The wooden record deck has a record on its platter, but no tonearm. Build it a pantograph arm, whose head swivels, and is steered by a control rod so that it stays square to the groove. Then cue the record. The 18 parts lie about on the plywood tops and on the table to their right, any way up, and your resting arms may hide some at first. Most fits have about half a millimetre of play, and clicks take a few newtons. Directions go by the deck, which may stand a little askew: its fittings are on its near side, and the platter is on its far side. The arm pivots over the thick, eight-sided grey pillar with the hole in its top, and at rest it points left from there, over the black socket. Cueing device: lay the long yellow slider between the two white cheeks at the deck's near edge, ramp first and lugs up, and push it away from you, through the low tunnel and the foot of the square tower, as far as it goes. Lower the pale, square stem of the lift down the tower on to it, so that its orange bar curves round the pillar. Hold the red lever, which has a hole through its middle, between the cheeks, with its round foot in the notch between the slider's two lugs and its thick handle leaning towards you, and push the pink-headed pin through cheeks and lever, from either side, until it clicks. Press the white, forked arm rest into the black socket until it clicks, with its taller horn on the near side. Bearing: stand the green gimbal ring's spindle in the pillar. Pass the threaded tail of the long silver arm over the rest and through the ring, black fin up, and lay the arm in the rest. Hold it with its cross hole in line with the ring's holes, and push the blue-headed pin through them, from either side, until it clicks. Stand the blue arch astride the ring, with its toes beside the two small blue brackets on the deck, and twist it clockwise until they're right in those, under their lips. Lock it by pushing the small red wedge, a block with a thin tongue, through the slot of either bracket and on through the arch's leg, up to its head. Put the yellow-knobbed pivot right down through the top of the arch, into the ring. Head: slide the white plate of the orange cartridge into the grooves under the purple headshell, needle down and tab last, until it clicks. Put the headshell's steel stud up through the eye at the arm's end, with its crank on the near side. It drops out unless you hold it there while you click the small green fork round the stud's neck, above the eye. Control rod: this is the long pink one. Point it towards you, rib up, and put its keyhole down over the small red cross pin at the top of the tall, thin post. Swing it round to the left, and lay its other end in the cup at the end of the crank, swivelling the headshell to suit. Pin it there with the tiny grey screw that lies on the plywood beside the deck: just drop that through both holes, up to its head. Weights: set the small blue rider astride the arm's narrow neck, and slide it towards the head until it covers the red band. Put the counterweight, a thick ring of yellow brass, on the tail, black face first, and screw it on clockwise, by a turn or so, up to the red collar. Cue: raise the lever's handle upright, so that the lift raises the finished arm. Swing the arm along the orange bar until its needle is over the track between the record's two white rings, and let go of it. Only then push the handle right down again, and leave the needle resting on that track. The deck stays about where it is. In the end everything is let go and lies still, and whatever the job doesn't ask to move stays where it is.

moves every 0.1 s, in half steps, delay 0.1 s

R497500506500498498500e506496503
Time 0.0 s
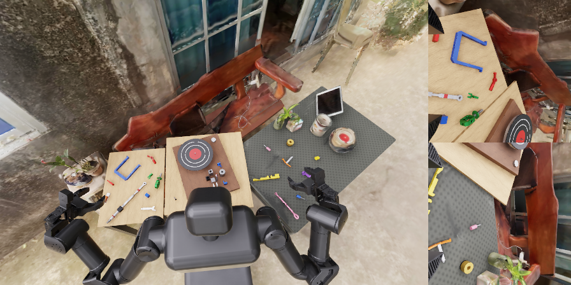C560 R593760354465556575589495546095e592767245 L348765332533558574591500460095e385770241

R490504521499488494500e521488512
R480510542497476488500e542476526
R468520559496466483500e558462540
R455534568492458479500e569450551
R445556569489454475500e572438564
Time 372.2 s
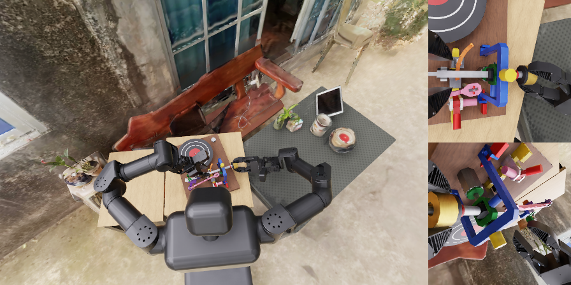C560 R519794378405530511481419555043e609729322 L480782363549585517533500406036e381727325

R500498498465500488500
R498496498465500488500
R496496498465498488500
R498496500465498488500
R498496500465500488500
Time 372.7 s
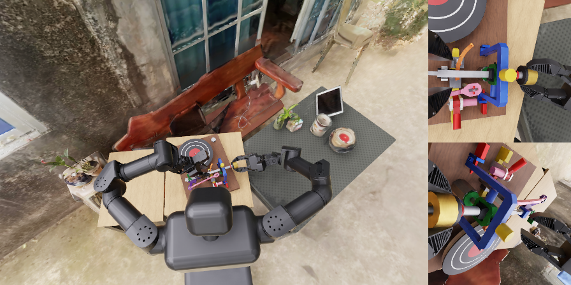C560 R519794377409542498473444578043e607726324 L480782363549585517533500406036e381727325

R496496498465500488500
R496496498465500488500
R496496500467500491500
R498496498467500491500
R498498498465500488500
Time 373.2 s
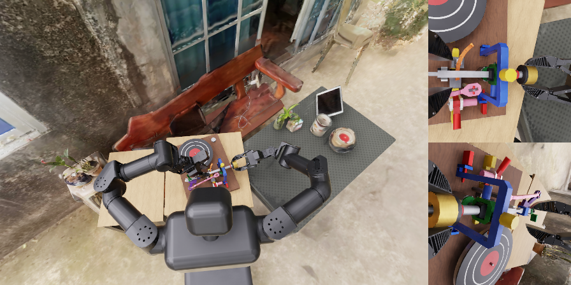C560 R519794377415549482469479592043e605722328 L480782363549585517533500406036e381727325

R496496500465500488500
R496494500465498488500
R498496500465498488500
R500496502465500488500
R500498502465500488500
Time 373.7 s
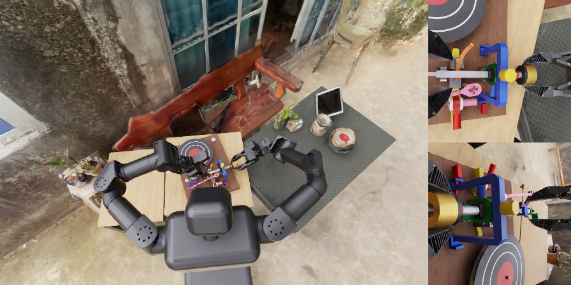C560 R519794376420549465468514594043e600720333 L480782363549585517533500406036e381727325

R500496502467500489500
R500496502465500486500
R500496502465500486500
R498498504465500488500
R500498502465500488500
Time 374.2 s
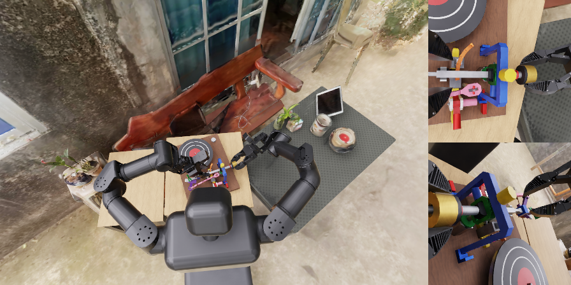C560 R519794376426545451470544585043e593719339 L480782363549585517533500406036e381727325

R500500502465500488500
R500498502465500488500
R500498502465502486500
R500500502479502492500
hold
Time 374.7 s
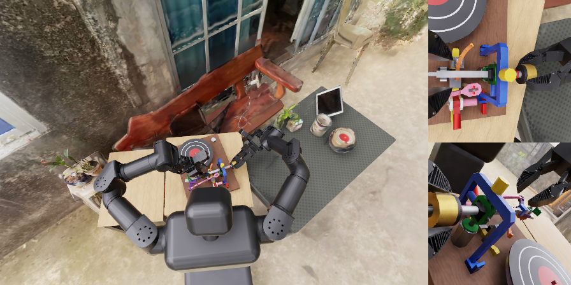C560 R519793376430536438477571567043e584721346 L480782363549585517533500406036e381727325

hold
hold
hold
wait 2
R500500500500500500514
R500500500500500500512
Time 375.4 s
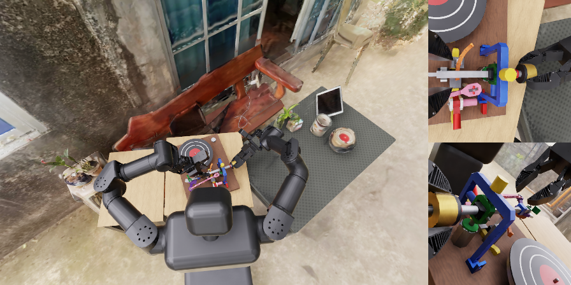C560 R519793376430535438477571566044e583721346 L480782363549585517533500406036e381727325

R500500500500500500509
hold
hold
hold
hold
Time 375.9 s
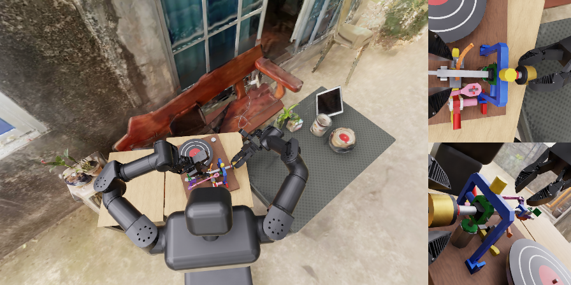C560 R518793376430535438477571566053e583721346 L480782363549585517533500406036e381727325

R500502502517500506500
R500502502531500509500
R502496498535500514500
R498496498537498514500
R498498498537498514500
R498496498537500514500
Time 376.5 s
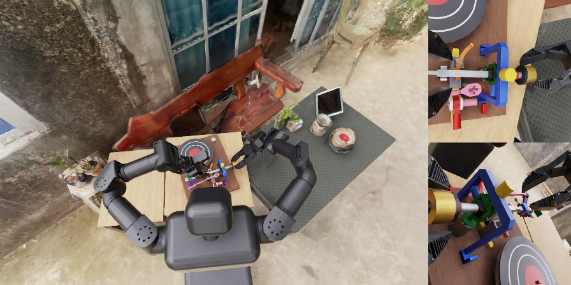C560 R519794376426545449472548583053e592720341 L480782363549585517533500406036e381727325

R500496498535500514500
R498496496535500514500
R498496498537500514500
R498498496535498514500
R498498498535498514500
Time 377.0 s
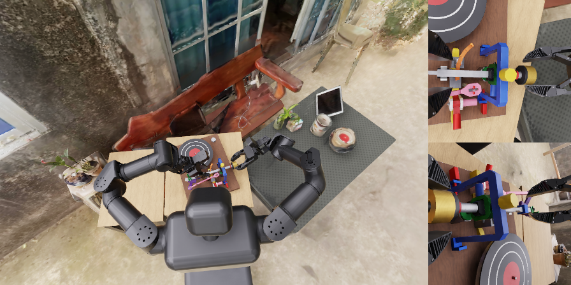C560 R518794377420551467468510594053e601720333 L480782363549585517533500406036e381727325

R498500496535500514500
R500498496535500514500
R498500496535500514500
R498498498535500514500
R500500496535500514500
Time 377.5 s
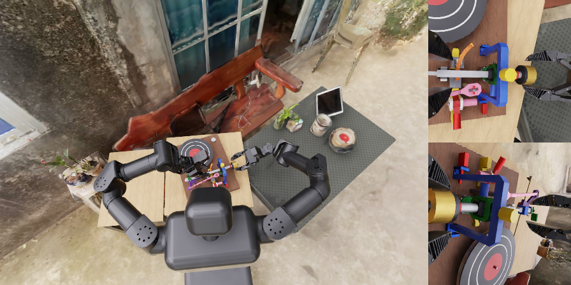C560 R518794377415549484468475592054e605723327 L480782363549585517533500406036e381727325

R500498498535500514500
R502500498535500514500
R502500500535500514500
R502500500535500514500
R502498500535500514500
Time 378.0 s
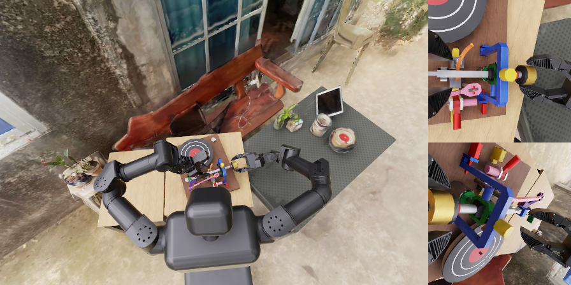C560 R518794377409542497472446579054e607726324 L480782363549585517533500406036e381727325

R504500500535502512500
R502500500535502512500
R500496498535500514500
R500496498535498514500
R502498500535500514500
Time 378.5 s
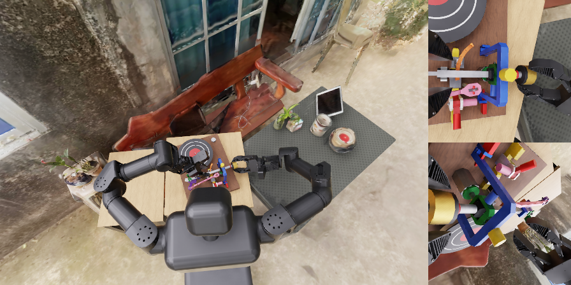C560 R518793378405531509480420557054e608729322 L480782363549585517533500406036e381727325

R502498500535502514500
R500500498535500512500
R498498498535500512500
R498496498535500514500
R500498496535500514500
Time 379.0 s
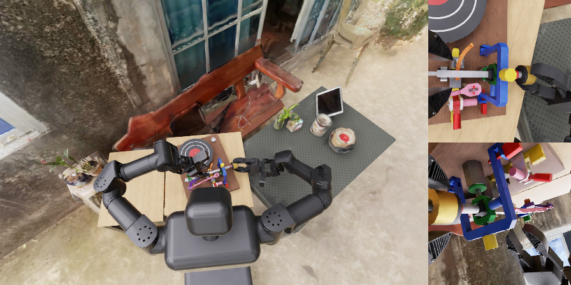C560 R518793378403515517490404527054e609732320 L480782363549585517533500406036e381727325

R500500496535500514500
R498500496535500514500
R498500496535500512500
R496498496535500512500
R496498496535500514500
